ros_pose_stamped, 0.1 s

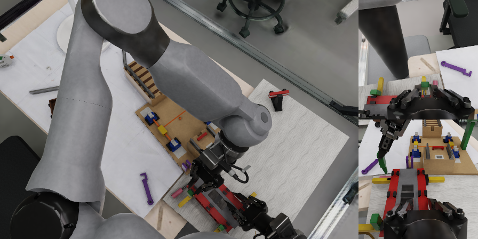R 294 13 53, 11 76 -64, 99 -15 0, 30. L 226 104 118, -50 8 -86, 15 99 0, 16. Camera 91 35 1016, 29 24 -93, 64 -77 0
right_pose: {position: {x: 0.2944, y: 0.0129, z: 0.0532}, orientation: {x: -0.685, y: -0.592, z: -0.322, w: 0.277}}
right_gripper: {position: 0.0295}
left_pose: {position: {x: 0.2265, y: 0.1039, z: 0.1183}, orientation: {x: -0.075, y: -0.962, z: -0.019, w: 0.262}}
left_gripper: {position: 0.0157}

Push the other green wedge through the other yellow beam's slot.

right_pose: {position: {x: 0.2941, y: 0.0131, z: 0.0532}, orientation: {x: -0.685, y: -0.592, z: -0.322, w: 0.277}}
right_gripper: {position: 0.0191}
left_pose: {position: {x: 0.2281, y: 0.1043, z: 0.1113}, orientation: {x: -0.073, y: -0.962, z: -0.021, w: 0.261}}
left_gripper: {position: 0.0000}
